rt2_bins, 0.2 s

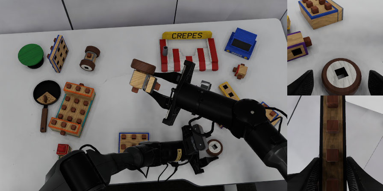R 325 -50 323, 54 80 -27, -80 39 -47, 31. L 238 -231 29, 15 -86 -49, -99 -17 1, 66. Camera 24 -13 940, 40 -2 -92, -6 -100 0

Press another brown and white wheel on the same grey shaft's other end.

0 128 128 128 128 128 128 255 129 124 126 128 128 128 85
